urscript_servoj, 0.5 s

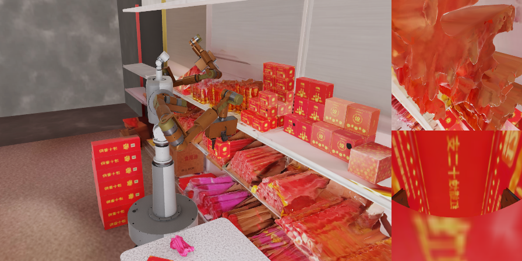R joints 77 -18 -45 -114 108 116 107, 303 -588 540, -5 16 -99, -94 -35 -1, 56. L joints -25 108 -120 -117 103 147 -9, 449 426 761, 64 0 -77, 77 -1 64, 84. Base. Camera 24 -1949 1127, 11 93 -34, 99 -12 0
servoj([1.3356, -0.3105, -0.7854, -1.9877, 1.8900, 2.0174, 1.8676]) # right
rq_move(84) # right
servoj([-0.4337, 1.8796, -2.0861, -2.0499, 1.7983, 2.5681, -0.1631]) # left
rq_move(0) # left
set_base([0.000, 0.000, 0.0000])

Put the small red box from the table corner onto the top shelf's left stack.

rq_move(129) # right
set_base([0.002, 0.024, 0.0382])
